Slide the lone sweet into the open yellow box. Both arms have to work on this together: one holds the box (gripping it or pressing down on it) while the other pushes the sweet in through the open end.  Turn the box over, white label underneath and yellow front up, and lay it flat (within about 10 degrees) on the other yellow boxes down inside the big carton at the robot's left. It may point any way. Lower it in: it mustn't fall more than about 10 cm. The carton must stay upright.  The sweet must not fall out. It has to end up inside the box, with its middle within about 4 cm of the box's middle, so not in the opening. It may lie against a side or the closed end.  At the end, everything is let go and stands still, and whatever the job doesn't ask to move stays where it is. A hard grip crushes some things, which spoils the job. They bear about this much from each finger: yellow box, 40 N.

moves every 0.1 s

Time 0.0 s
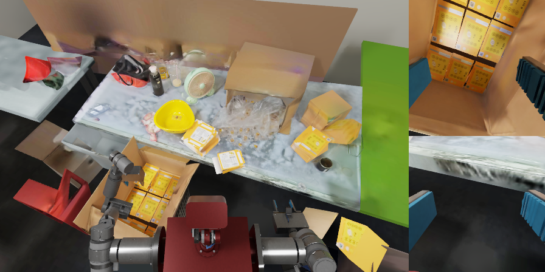C556 R591812358498541591600500502074e588770225 L400805380502600502600498499074e383777340

R496499504501499501500e503503502
R482496514504495503500e510512509
R468493526506491506500e519522519
R455489535508487508500e528530531
R447486540510484509500e535534541
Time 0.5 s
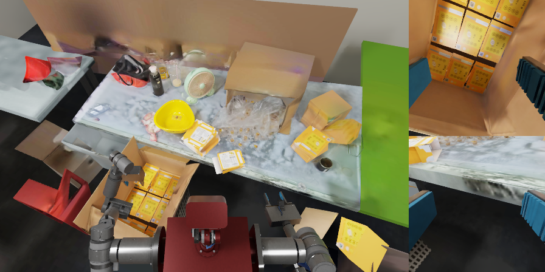C556 R580810368485533593599508513074e595779232 L400805380502600502600498499074e383777340

R445486541509481507500e540533552
R449488540508480504500e543528560
R457491539506482503500e545520566
R470496538505484499500e544510568
R485499539504486495500e542500567
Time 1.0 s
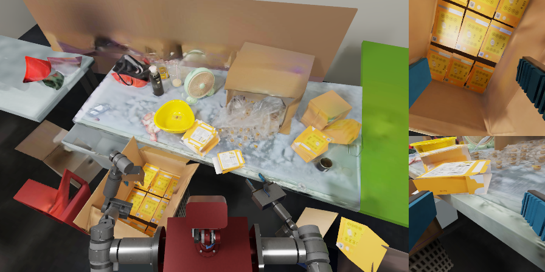C556 R556805391452520585588512547074e620790266 L400805380502600502600498499074e383777340

R501500540502490494500e539491562
R514500540501494493500e535484554
R523498538501497492500e529480544
R527496533500500493500e523481533
R524496525500501495500e516484523
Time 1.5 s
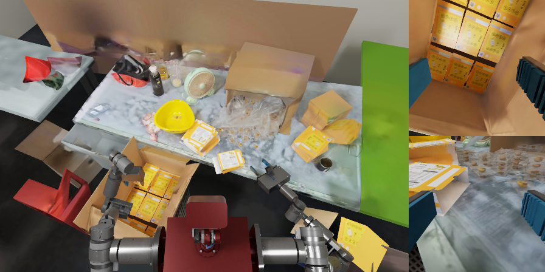C556 R565804410448525582585502553074e635783290 L400805380502600502600498499074e383777340

R515497515e509490512
R505499505e503497505
hold
R498501499
hold
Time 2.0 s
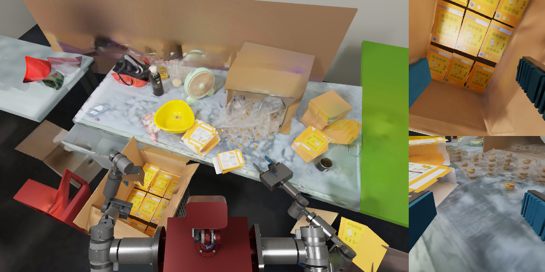C556 R568804413449525582585500553074e637781293 L400805380502600502600498499074e383777340

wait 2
R496504504
R494507508501499500500
R492507509
R491507509501499501500
R493504507
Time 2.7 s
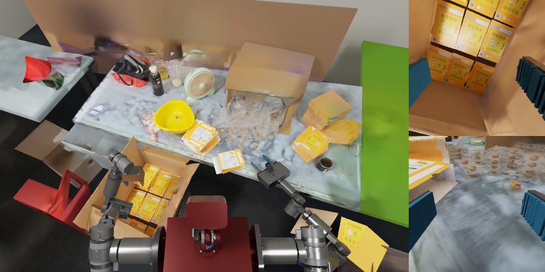C556 R565807417448524582585500553074e633784296 L400805380502600502600498499074e383777340

R493504506
R492506507501499500500
R490507508501498501500
R491505507
R490503503
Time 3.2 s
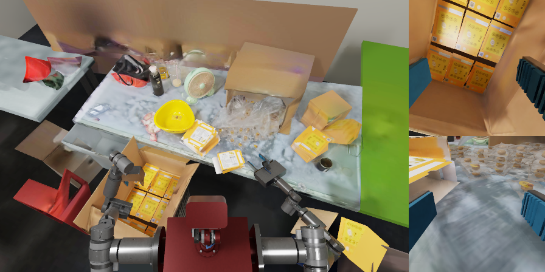C556 R561810420446523581583500555074e630786300 L400805380502600502600498499074e383777340

R489502500
R489502499
R493501499
R494500498
R494500496
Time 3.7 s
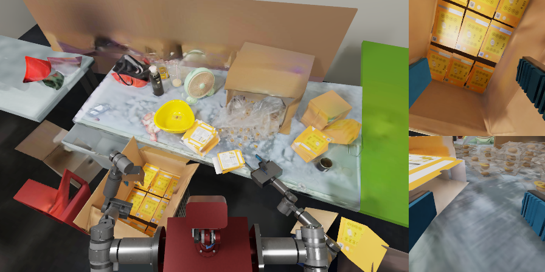C556 R556811419446523581583500555074e627788300 L400805380502600502600498499074e383777340

R493501495
R494501496
R495500496
R496500496
R496500496
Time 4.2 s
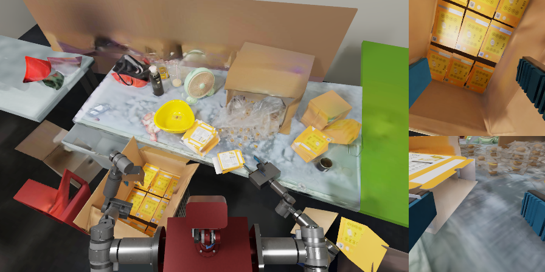C556 R554811417446523581583500555074e625790298 L400805380502600502600498499074e383777340

R496500497
R497500497
R497500497
R498500498
R498500498
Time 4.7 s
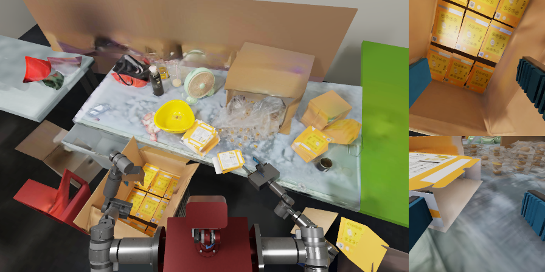C556 R552811416446523581583500555074e625790297 L400805380502600502600498499074e383777340

R498500497
R497500496
R497500497
R497500497
R498500497
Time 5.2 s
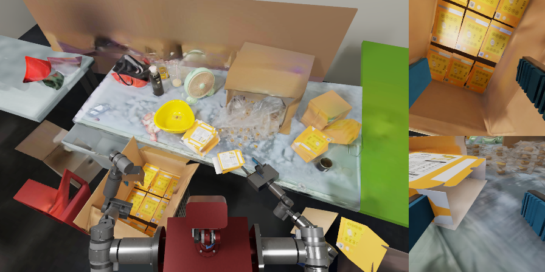C556 R551811414446523581583500555074e624791296 L400805380502600502600498499074e383777340

R497500497
R498500498
hold
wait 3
R501500505
R502500510501499500500
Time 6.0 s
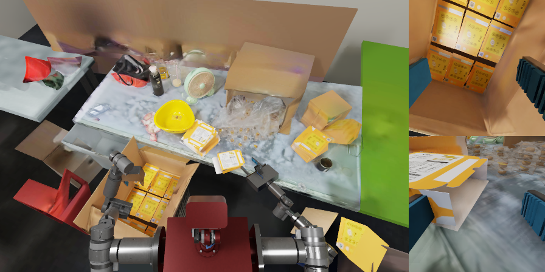C556 R551811415446523581583500555074e623791296 L400805380502600502600498499074e383777340

R502500507
R496500504
R492500504
R493500503
R494500499
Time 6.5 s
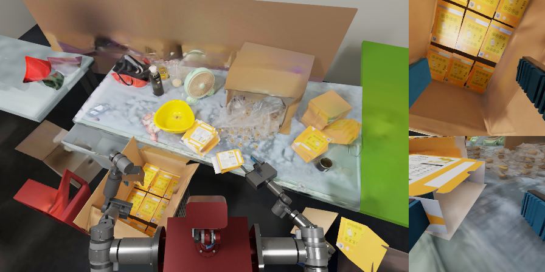C556 R549811417446522581583500556074e622792298 L400805380502600502600498499074e383777340

R494500497
R495500496
R495500496
R495500497
R496500497
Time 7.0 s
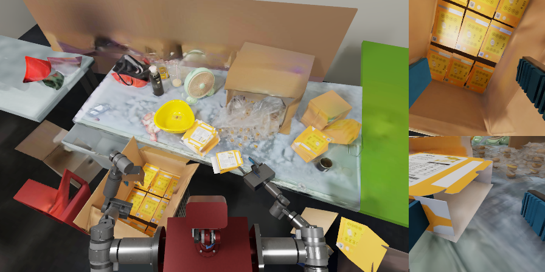C556 R546811415445523581583500556074e620793297 L400805380502600502600498499074e383777340

R496500497
R497500498
R497500498
R497500497
R497500498
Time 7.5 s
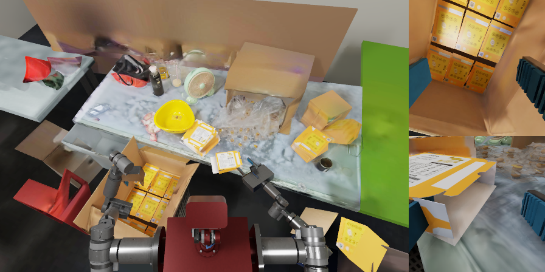C556 R544811414445523581583500556074e619793296 L400805380502600502600498499074e383777340

R497500499
R497500498
R497500497
R497500497
R497500498
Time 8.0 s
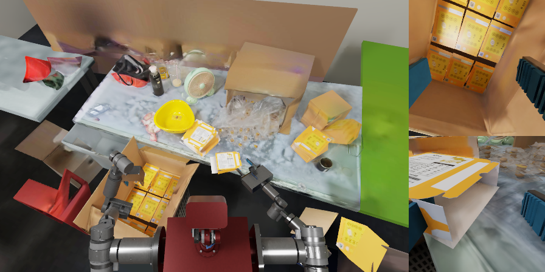C556 R543811413445523581583500556074e618794296 L400805380502600502600498499074e383777340

R497500498
R497500498
R498500499
hold
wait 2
L504500501500502500500e502500501
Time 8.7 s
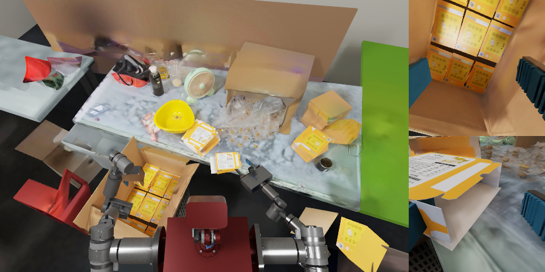C556 R542811412445523581583500556074e618794295 L400805380502600502600498499074e384776341

L514498504501510500500e507498504
L527496507503519501500e513496509
L540493510504527501500e519494512
L551490511505535502500e525491516
L559486510507540503500e530489517
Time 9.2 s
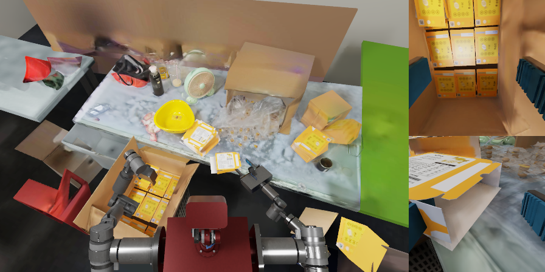C556 R542811412445523581583500556074e618794295 L416803384502600507591501459074e391774345

L565483507509544505500e534486517
L568481503510546506500e536483516
L569480499511547507500e537481515
L567478496512547509500e537479513
L562478492512544510500e536478510
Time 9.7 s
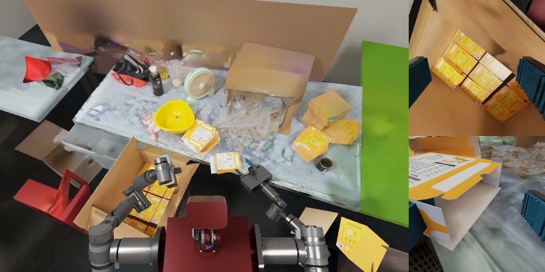C556 R542811412445523581583500556074e618794295 L455792384502597525519524405074e411764354

L556480489512540510500e533479507
L548482488511536509500e529482505
L539485488510529508500e524484503
L528489490508521507500e518488501
L516493494505513504500e511493500
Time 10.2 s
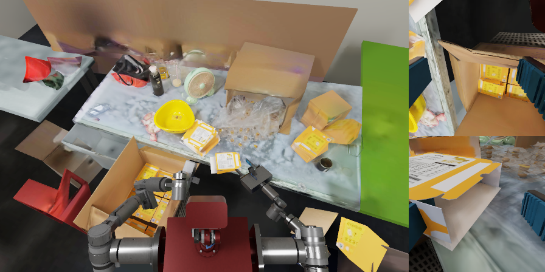C556 R542811412445523581583500556074e618794295 L475784379506592539464539415074e424756356

L506497498502504501500e503497500
hold
hold
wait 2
L503502501500500499500e499502499
L510507503500500496500e499508497
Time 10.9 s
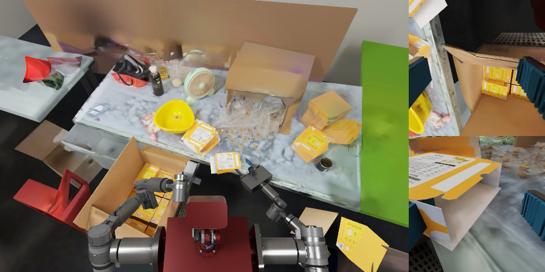C556 R542811412445523581583500556074e618794295 L477784379508591540463540416074e425757355

L520513507500500492500e498516493
L528517511501500488500e497523490
L533519515502501486500e497529486
L535521518504501485500e497533481
L535520521507500485500e496535478
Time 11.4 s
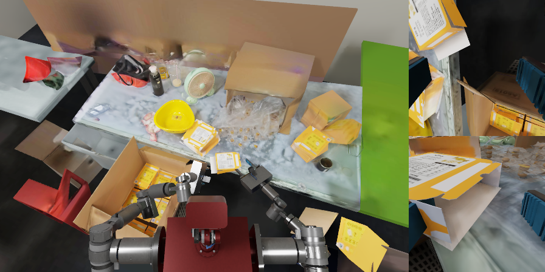C556 R542811412445523581583500556074e618794295 L494793386530584545472553420074e424770348

L531519522509500486500e496535474
L527518522511501487500e496535471
L523516520513502490500e495533469
L518513516513503493500e496529469
L514511511513503494500e496525470
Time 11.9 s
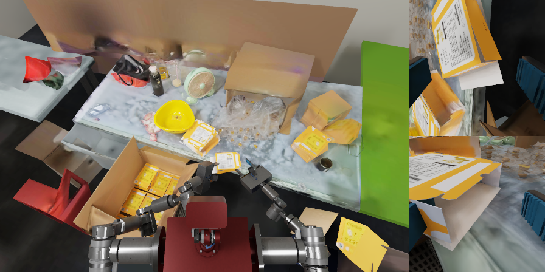C556 R542811412445523581583500556074e618794295 L507800397547565560482574435074e422786334

L511509506512503496500e496522472
L509507502511503498500e498517476
L507505500508502499500e498512482
L504504499505502500500e499507489
Le499503496
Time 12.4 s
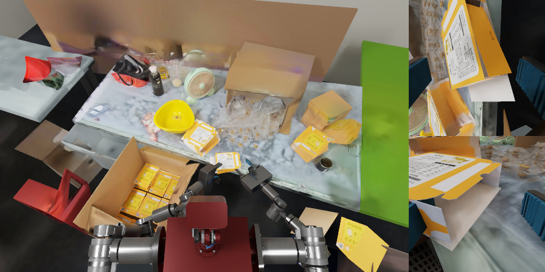C556 R542811412445523581583500556074e618794295 L511803398552554567481583448074e421794324

hold
hold
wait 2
L500503502501500499500e500503494
L500510505503500497500e499510481
L499516505504500496500e499513472
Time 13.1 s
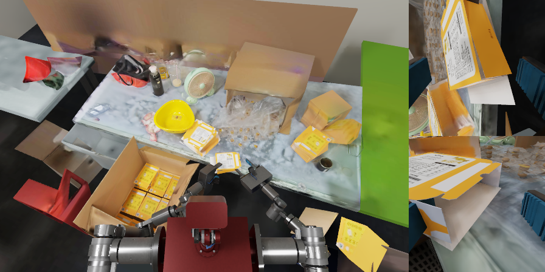C556 R542811412445523581583500556074e618794295 L511806399553550568483585451074e420796320

L498515502503499497500e499511476
L499508500e499505489
hold
hold
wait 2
L505502507e503497506
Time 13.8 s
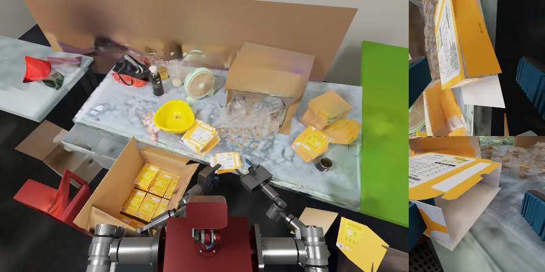C556 R542811412445523581583500556074e618794295 L511809400553548570485586452074e420798314

L516507521e511491516
L524509531e518485522
L519507526e515487518
L508502512e507494508
L502499502
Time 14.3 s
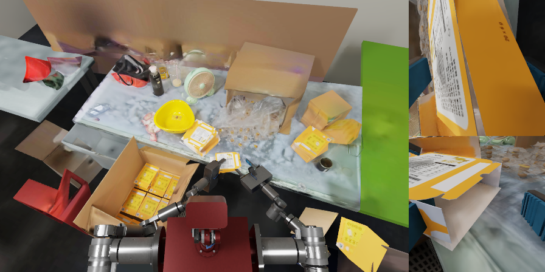C556 R542811412445523581583500556074e618794295 L518813410553548570485587452074e426793322

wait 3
L500501500
L500502500
L501502500
L500502501
L500502501
L500502500
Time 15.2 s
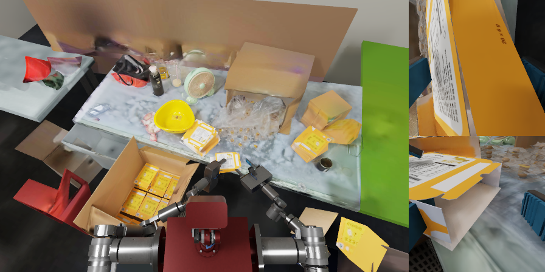C556 R542811412445523581583500556074e618794295 L518813410553548570485587452074e426793322

L500502500
L500502500
L500502500
L500502500
L500503500
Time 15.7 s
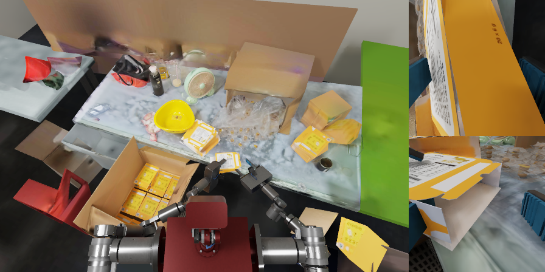C556 R542811412445523581583500556074e618794295 L518814410553548570485587452074e426793321

L500502500
L500502500
L500503500
L500503500
L500502500
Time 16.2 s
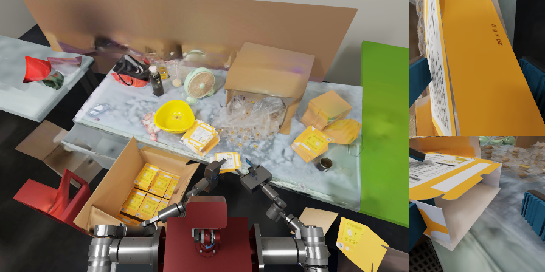C556 R542811412445523581583500556074e617795295 L519814410554547570485587453074e426793321

L500500500
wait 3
R497500497
R495500495
R495501495500501500500
R496500496
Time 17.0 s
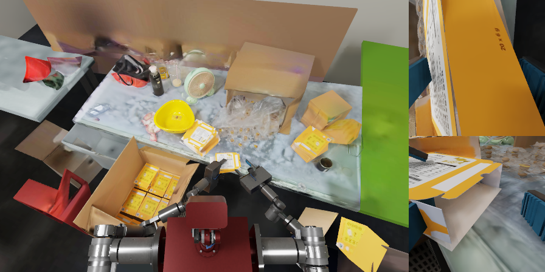C556 R541811411447523582584500555074e616795294 L519814410554547570486587453074e426793321

R496500497
R496500497
R495500497
R495500497
R497500497
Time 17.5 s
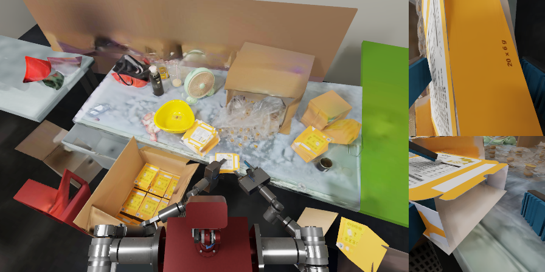C556 R539811410447523582584500555074e614796292 L519814410554547570486587453074e426793321

R497500497
R497500498
R497500498
R497500498
R496500498
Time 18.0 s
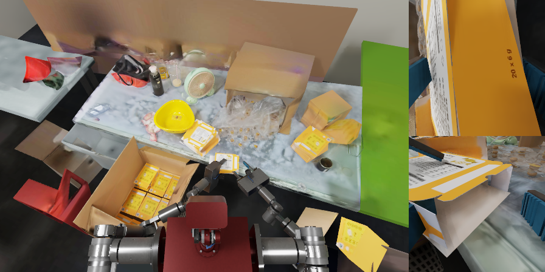C556 R538811409447523582584500555074e613797291 L519814410554547570486587453074e426793321

R496500498
R496500497
R496500497
R497500498
R498500499
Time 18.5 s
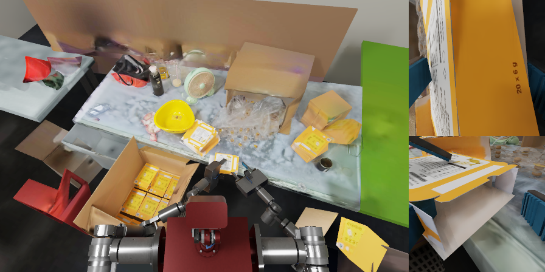C556 R536811408447523582584500555074e612797291 L519814410554547570486587453074e426793321

hold
hold
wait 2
R503500495
R507501490
R509501489
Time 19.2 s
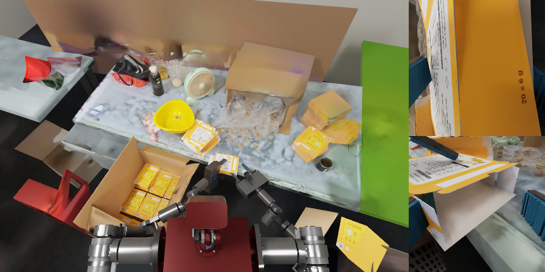C556 R537811405446522581583500555074e613797288 L519814410554547570486587453074e426793321

R506501492
R507500493
R510499493
R513500492
R510501493
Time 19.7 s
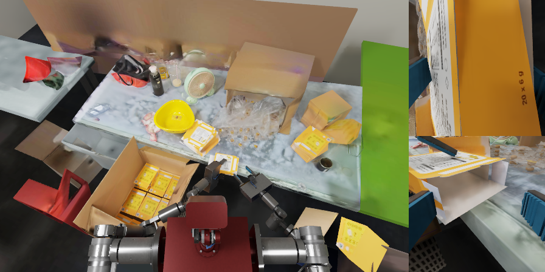C556 R541811401446522581583500555074e616796284 L519814410554547570486587453074e426793321

R511500498
R513499502
R515499504
R515499504500501500500
R514498504
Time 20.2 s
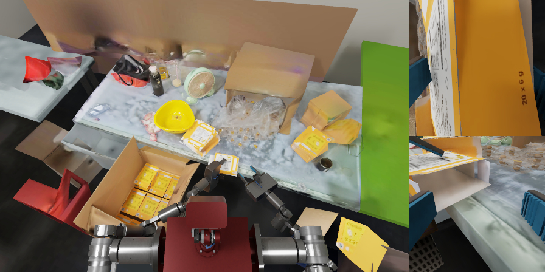C556 R548810401446522581584500555074e621793283 L519814410554547570486587453074e426793321

R512499503
R510499506
R509499510499501500500
R509499512
R509499512
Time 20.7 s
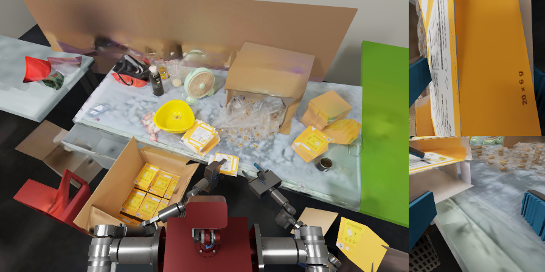C556 R553810405447523582584501554074e624791286 L519814410554547570486587453074e426793321

R509499512
R509499511500501499500
R508499510
R506499511
R505499513499501500500
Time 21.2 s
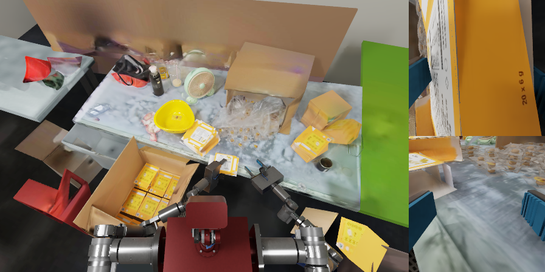C556 R557809412448523582585500553074e627789291 L519814410554547570486587453074e426793321

R506499513
R506499513
R506499514
R505498514499501499500
R506498514
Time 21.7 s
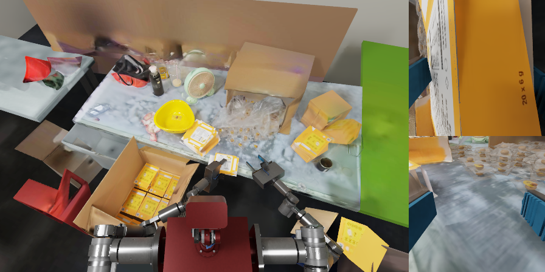C556 R559809419449525583585500552074e629787298 L519814410554547570486587453074e426793321

R505499510
R504499510
R505499512
R506498514499501500500
R506498513
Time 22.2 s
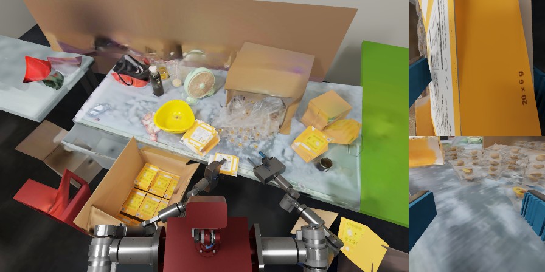C556 R562808425450526583586501552074e630785304 L519814410554547570486587453074e426793321

R506497513
R506498512
R505498511500501499500
R503498509
R504498508
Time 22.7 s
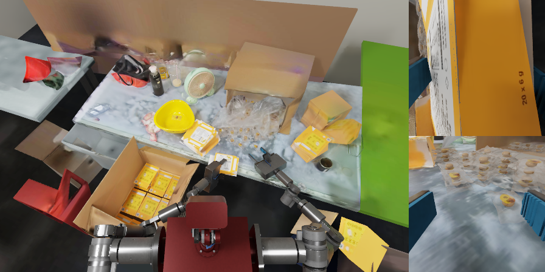C556 R564807430451526583586500551074e631783309 L519814410554547570486587453074e426793321

R504497507
R504497507
R504498507499501500500
R504498506
R503498505
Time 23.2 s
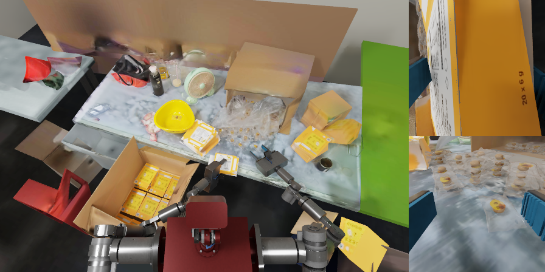C556 R566806433452527583586501550074e631780312 L519814410554547570486587453074e426793321

R503498505
R503498504
R503498504
R502499504
R502499504
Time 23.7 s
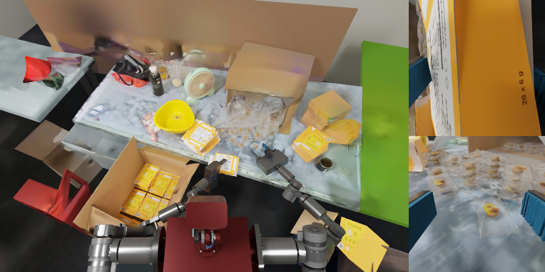C556 R567806435452527583586501550074e632779313 L519814410554547570486587453074e426793321

R502498504
R502498504
R502499503
R502499503
R502499504
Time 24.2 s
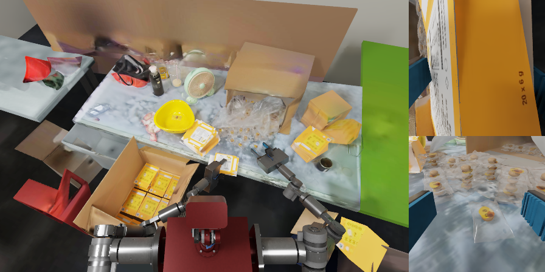C556 R568805437452527583586501550074e632778315 L519814410554547570486587453074e426793321

R502498504
R503498503499501499500
R502499502
hold
hold
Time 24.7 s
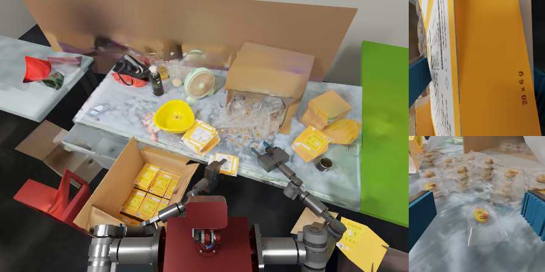C556 R569805438452528583587500550074e633777316 L519814410554547570486587453074e426793321

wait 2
R500501502500498500500
R499502503
R499502503500497500500
R498502502499497500500
R499502503499497499500
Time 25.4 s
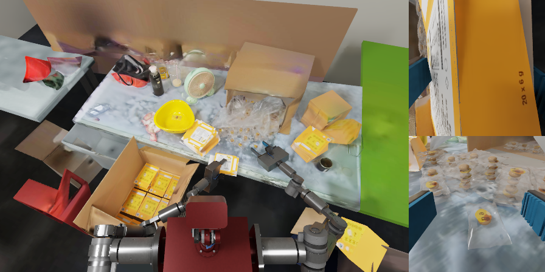C556 R568806439448529581584501554074e634774319 L519814410554547570486587453074e426793321

R499502503
R499501503500498500500
R499502502500497500500
R499502503500497500500
R499502503499497499500
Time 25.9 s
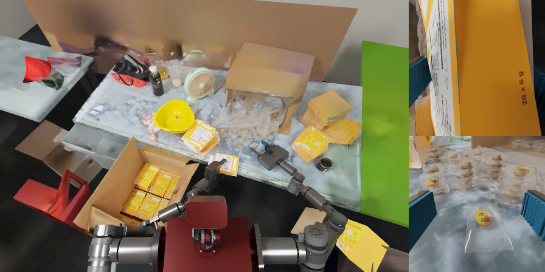C556 R567807441445530578582500558074e634771323 L519814410554547570486587453074e426793321

R498502503499497499500
R499502503500497500500
R499502503500497500500
R499502502500497499500
R498501502500498499500
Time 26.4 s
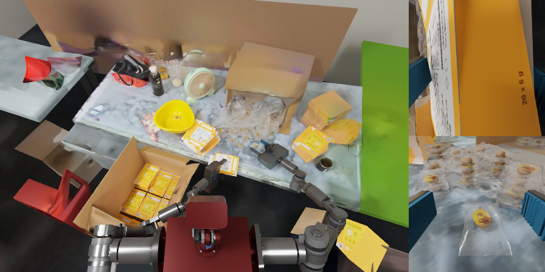C556 R567809442441531575579500562074e634768326 L519814410554547570486587453074e426793321

R499502503499498500500
R499503503499497500500
R499502503
R498502502500497500500
R498502502
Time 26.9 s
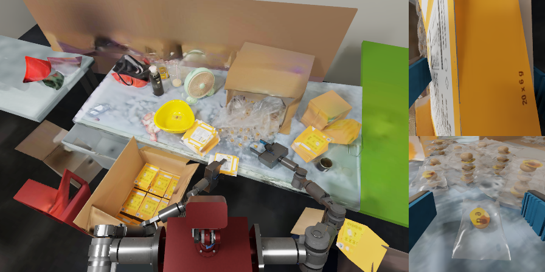C556 R566810443438532572576500565074e632766329 L519814410554547570486587453074e426793321

R499503501
R499503501500499499500
R499503501
R500502501
R500503500
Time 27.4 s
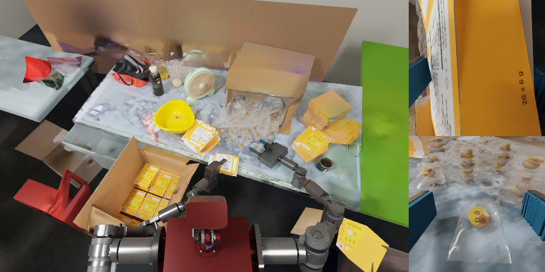C556 R566811444438533571575500566074e631766330 L519814410554547570486587453074e426793321

R500504500
R499504500
R500503500
R500503500
R500503500
